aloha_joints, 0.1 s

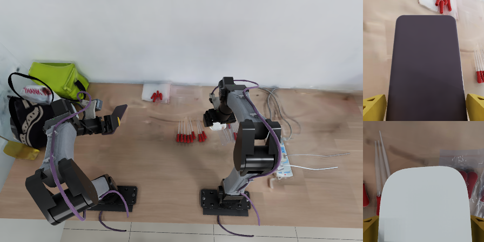R joints 3 100 71 -60 -6 -11, 312 -197 72, 3 10 -99, 25 -97 -9, 73. L joints 29 72 46 -46 43 19, 268 253 124, 53 -48 -70, -9 -85 52, 72. Camera -82 -38 842, 46 0 -89, 4 -100 2
[0.512, 1.261, 0.805, -0.808, 0.748, 0.325, 0.77, 0.054, 1.738, 1.242, -1.045, -0.100, -0.190, 0.79]

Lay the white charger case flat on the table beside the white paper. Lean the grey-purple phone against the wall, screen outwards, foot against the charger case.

[0.453, 1.300, 0.893, -0.869, 0.850, 0.180, 0.58, 0.081, 1.828, 1.357, -1.010, -0.261, -0.534, 0.58]
